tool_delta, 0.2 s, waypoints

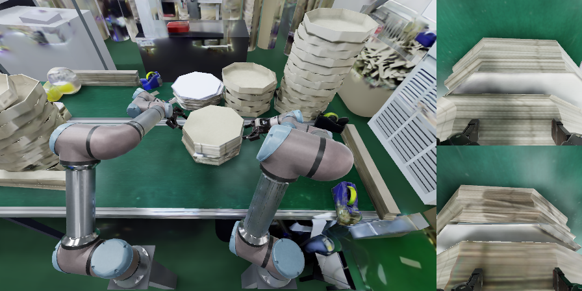R 157 805 760, -81 55 18, -22 0 -98, 86. L -190 808 833, 81 55 -18, 20 1 98, 88. Camera 970, 1 77 63, 100 -1 0

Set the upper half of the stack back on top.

R496488505500499500499 L500513501500499501500
